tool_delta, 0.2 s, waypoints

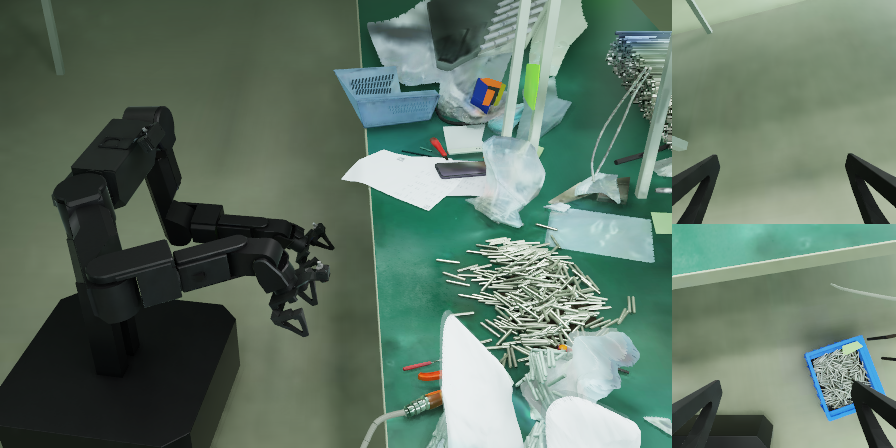R -60 1129 1300, 49 87 -8, -17 0 -99, 99. L -24 1473 1962, 83 56 -3, -14 16 -98, 99. Base. Camera 1212, 0 56 83, 100 0 0

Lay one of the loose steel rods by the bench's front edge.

R500501500499501500500 L500500500500500500499 B510500507
